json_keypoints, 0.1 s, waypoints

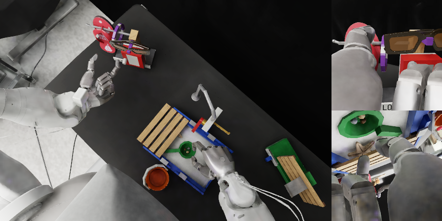R 358 -23 86, -19 50 -84, -79 -58 -17, 19, tips -40 -85 194, -36 -109 192, -19 -80 96, 0 -82 92, 20 -87 81. L 378 413 196, 84 31 44, 54 -56 -63, 68, tips -52 63 200, -51 142 200, -17 78 100, 1 80 93, 21 83 84. Camera 261 25 998, 15 14 -98, 68 -73 0
{"right": {"points": [381.3, -82.8, 187.8, 374.0, -11.3, 89.7, 342.7, -34.3, 83.2], "thumb": [-40.4, -84.8, 193.5], "index": [-36.4, -108.7, 192.4], "middle": [-19.2, -79.7, 96.3], "ring": [0.2, -82.2, 92.4], "little": [20.1, -87.4, 80.9]}, "left": {"points": [276.8, 376.1, 143.3, 401.5, 388.8, 168.5, 354.0, 437.9, 224.4], "thumb": [-51.8, 62.8, 200.0], "index": [-50.8, 141.8, 199.9], "middle": [-16.7, 78.4, 100.4], "ring": [1.1, 79.8, 92.8], "little": [20.8, 82.6, 84.4]}}

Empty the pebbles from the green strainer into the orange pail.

{"right": {"points": [376.2, -74.7, 183.8, 368.5, -1.2, 86.9, 335.3, -26.4, 79.6], "thumb": [-40.4, -84.9, 193.5], "index": [-36.3, -108.4, 192.3], "little": [20.0, -87.5, 80.8]}, "left": {"points": [277.2, 376.0, 143.0, 402.6, 387.9, 167.3, 353.9, 438.2, 224.8], "thumb": [-51.6, 63.4, 200.0], "index": [-50.4, 140.8, 200.0], "ring": [1.2, 79.7, 92.9]}}
